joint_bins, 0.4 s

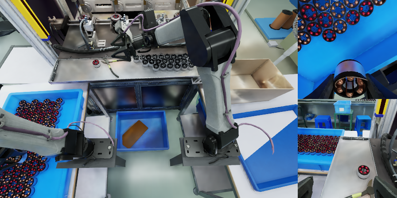R joints 27 130 87 6 -67 -34, 393 147 275, -14 96 -23, 99 15 0, 68. L joints 99 96 53 -56 3 40, -29 456 177, 8 -15 -98, 85 -50 15, 34. Camera -79 7 688, 48 -2 -88, -2 -100 1

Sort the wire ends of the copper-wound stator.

128 128 128 127 128 128 195 161 159 94 203 124 145 66
